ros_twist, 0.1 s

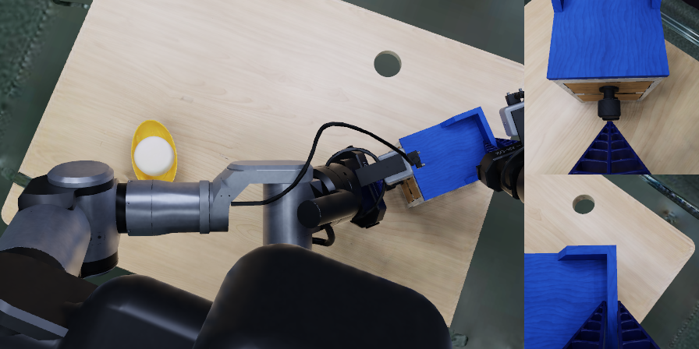R 457 -235 142, 44 39 -81, 66 -75 0, 12. L 346 -101 103, 44 -50 -75, -75 -66 -1, 0. Camera 118 24 1226, 15 6 -99, 35 -94 0

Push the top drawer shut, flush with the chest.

right_twist: {linear: {x: -0.068, y: -0.039, z: 0.130}, angular: {x: 0.01, y: 0.08, z: -0.02}}
right_gripper: {position: 0.026}
left_twist: {linear: {x: -0.052, y: 0.054, z: 0.097}, angular: {x: -0.01, y: 0.02, z: 0.03}}
left_gripper: {position: 0.000}
